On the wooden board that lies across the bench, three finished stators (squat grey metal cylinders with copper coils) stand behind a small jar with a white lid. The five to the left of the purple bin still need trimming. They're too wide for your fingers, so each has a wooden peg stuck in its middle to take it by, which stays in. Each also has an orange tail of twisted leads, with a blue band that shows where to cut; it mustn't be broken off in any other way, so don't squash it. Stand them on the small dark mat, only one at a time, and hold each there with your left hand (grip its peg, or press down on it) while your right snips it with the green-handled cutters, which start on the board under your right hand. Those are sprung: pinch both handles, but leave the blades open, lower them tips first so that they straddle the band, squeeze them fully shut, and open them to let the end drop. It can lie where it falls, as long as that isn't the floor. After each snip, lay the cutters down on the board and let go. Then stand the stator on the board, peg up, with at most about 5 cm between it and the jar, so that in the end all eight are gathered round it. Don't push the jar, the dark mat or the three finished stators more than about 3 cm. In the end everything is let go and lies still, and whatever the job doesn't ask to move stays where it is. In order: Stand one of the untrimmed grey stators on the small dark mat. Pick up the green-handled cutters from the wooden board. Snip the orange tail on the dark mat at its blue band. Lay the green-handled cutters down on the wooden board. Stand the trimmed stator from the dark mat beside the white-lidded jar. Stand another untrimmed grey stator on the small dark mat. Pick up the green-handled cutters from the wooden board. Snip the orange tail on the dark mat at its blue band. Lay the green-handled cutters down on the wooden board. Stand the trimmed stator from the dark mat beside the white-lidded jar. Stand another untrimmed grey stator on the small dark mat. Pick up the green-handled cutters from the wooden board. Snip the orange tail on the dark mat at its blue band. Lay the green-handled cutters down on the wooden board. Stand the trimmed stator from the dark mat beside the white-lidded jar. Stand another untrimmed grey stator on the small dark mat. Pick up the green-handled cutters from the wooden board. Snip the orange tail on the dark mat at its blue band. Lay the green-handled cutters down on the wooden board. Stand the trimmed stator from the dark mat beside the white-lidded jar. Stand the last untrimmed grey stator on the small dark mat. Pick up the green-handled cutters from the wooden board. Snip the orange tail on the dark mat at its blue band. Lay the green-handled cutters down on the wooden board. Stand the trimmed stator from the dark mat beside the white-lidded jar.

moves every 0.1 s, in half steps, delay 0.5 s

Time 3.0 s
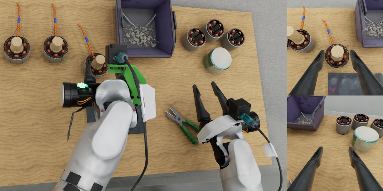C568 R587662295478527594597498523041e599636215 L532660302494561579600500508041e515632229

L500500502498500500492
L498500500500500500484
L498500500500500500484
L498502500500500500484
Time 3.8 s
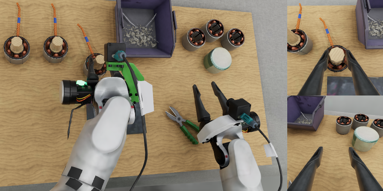C568 R587662295478527594597498523041e599636215 L532662304494561579600500508025e516631230

L500494498498500500492
L500486500
L500480502
L500478502
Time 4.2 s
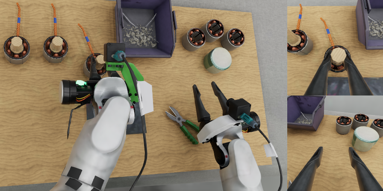C568 R587662295478527594597498523041e599636215 L532662304494561579600500508019e516631230

L500478500e486498505
L500478500e486498505
L500484504
L502492504
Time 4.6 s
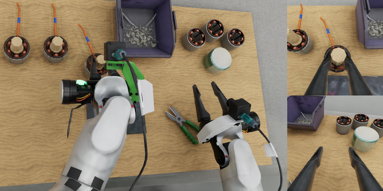C568 R587662295478527594597498523041e599636215 L532661303494563578600500508019e516631230

L502496502
L502496502
L500496502
L500496502
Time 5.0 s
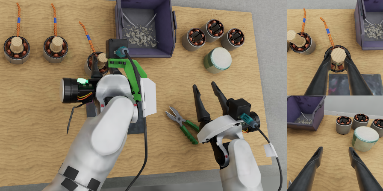C568 R587662295478527594597498523041e599636215 L532658303494563578600500508019e514631231

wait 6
R499502488500498502500 L505492492500510500490
R500506478 L509484485500520500490
R501508472496490502500 L510486481500528500490
R499506472494482499500 L510486481500530500490
R499506472492478497500e541492488 L508488481498532500490
R497508472490476497500e543492490 L510486481498536500490
R499508472490474495500 L508486481498536502490
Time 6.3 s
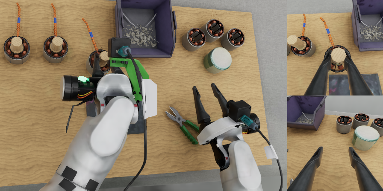C568 R587662293477527594597499524041e600635213 L533655302500561579600500500019e511631230

R498506474492472495500 L508490481498536502490
R500506476492474495500 L508490481498536500490
R500506478492476495500 L508490483500536500490
R498506480494478495500 L508492483500536500490
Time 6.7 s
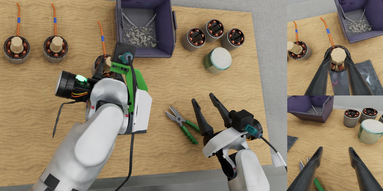C568 R586664287463532587592500539041e605634210 L535651299520561577597500475019e505632228

R500506482494482495500 L508492483500536500490
R499504484496484496500 L510494483500536500490
R499504486496484496500 L510496481500536500490
R499502486496486498500e528488507 L508502481500536500490
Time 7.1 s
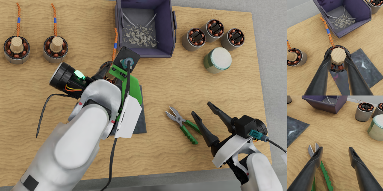C568 R586665283450537578584500554041e611633209 L537649295538562569588500452019e500631228

R499502488496488498500e530488507 L508506481500536500490
R499502488498490498500 L510508481500536502490
R499502490498492498500 L508510483500536500490
R499502490498492498500 L508512483498536500490
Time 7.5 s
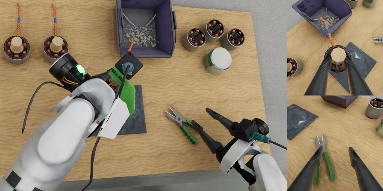C568 R586666279441542569576500565041e615631209 L540647291555561556571500430019e495629229

R499502492498492498500e519490508 L508514483498534500490
R499502492498494498500e521488508 L507514485500534500490e486476527
R501502494500494498500 L505516484500532500490e483470531
R501500494 L501514488500528502490
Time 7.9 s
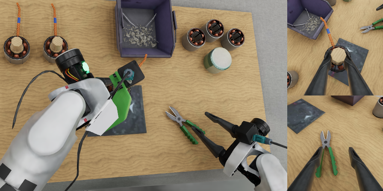C568 R586666277436544563570500571041e620629211 L542649286570561537546500411019e492626231

R501502494500496500500 L505514488500524502490
R499502492498496500500 L503514490500520502490
R499502492498496498500e515490507 L501514492500518502490
R499502492e517490508 L501512494500514502490
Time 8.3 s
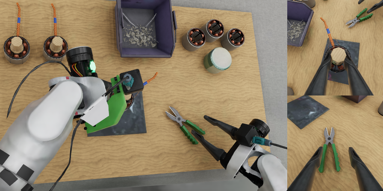C568 R585667275434546560567500574041e622628211 L544652282577561517522500402019e491622236

R500500496500496498500 L503510494500512500490
R500500496 L505510494500508500490
R501500494 L502510496500506502490
R499500492 L502508496
